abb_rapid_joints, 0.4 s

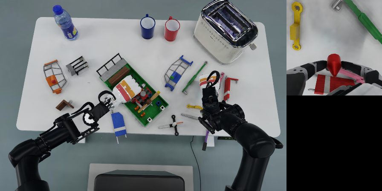R joints 96 -16 -58 71 -43 -13 -27, 516 -282 59, 3 -21 -98, 99 11 1, 21, tips -8 110 204, -9 155 207, -16 119 145, -37 123 145, -55 128 144. L joints -53 22 -12 -75 128 15 9, 479 25 112, 33 -31 -89, 61 -66 45, 43, tips -16 113 185, -12 184 187, 1 134 131, 21 141 129, 39 150 128. Camera 182 -12 1023, 29 1 -96, 4 -100 0
T_ROB_R: MoveAbsJ [95.6,-15.8,-57.7,71.0,-42.7,-13.1,-26.7], vmax, fine, tool0;
T_ROB_R: g_MoveTo 21.2;
T_ROB_R: Set_thumb [-7.7,109.7,203.8];
T_ROB_R: Set_index [-8.8,155.0,206.8];
T_ROB_R: Set_middle [-16.1,119.1,144.9];
T_ROB_R: Set_ring [-36.5,123.4,144.8];
T_ROB_R: Set_little [-55.0,128.1,144.2];
T_ROB_L: MoveAbsJ [-53.2,21.9,-11.8,-75.5,128.2,15.2,9.0], vmax, fine, tool0;
T_ROB_L: g_MoveTo 43.4;
T_ROB_L: Set_thumb [-16.2,113.1,185.4];
T_ROB_L: Set_index [-12.1,183.6,187.0];
T_ROB_L: Set_middle [1.1,134.2,130.9];
T_ROB_L: Set_ring [20.6,141.0,129.4];
T_ROB_L: Set_little [38.6,150.0,128.4];

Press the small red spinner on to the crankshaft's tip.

T_ROB_R: MoveAbsJ [97.8,-18.7,-50.0,70.3,-29.6,-4.2,-27.5], vmax, fine, tool0;
T_ROB_R: g_MoveTo 0.0;
T_ROB_R: Set_thumb [-7.7,109.6,203.8];
T_ROB_R: Set_middle [-16.1,119.1,144.8];
T_ROB_L: g_MoveTo 0.0;
T_ROB_L: Set_thumb [-16.1,112.2,185.5];
T_ROB_L: Set_index [-12.0,183.0,186.9];
